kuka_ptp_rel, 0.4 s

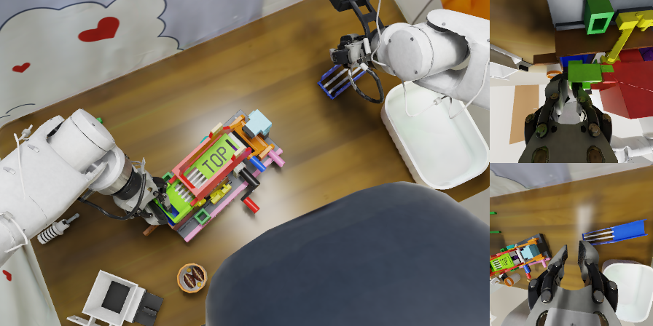R joints 20 -16 -28 -110 22 31 32, 470 -307 199, 51 17 -84, -2 -98 -21, 20. L joints -15 -65 43 -80 -75 37 -56, 338 125 129, -44 -26 -86, 33 -94 12, 5. Camera 179 25 1030, 20 -9 -98, -42 -91 0

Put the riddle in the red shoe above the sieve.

R: PTP_REL {A1 1.63, A2 -1.46, A3 -3.39, A4 5.53, A5 -11.17, A6 -12.98, A7 8.55}
L: PTP_REL {A1 -1.33, A2 0.43, A3 0.18, A4 -0.63, A5 0.01, A6 0.34, A7 -0.86}
L: GRIP(16.2)
